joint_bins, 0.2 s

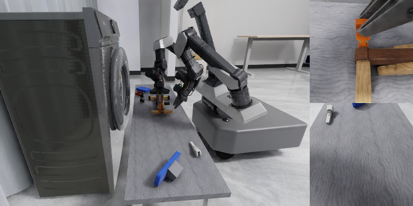R joints 47 134 -76 -16 12 -43, 298 84 384, 6 66 -75, 100 -9 0, 8. L joints -58 127 -22 -57 38 -37, 206 97 368, 50 -11 -86, -9 -99 7, 32. Camera 451 1023 770, -12 -92 -37, -99 13 -1

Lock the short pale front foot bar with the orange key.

128 129 128 127 128 128 0 128 128 128 128 128 128 92
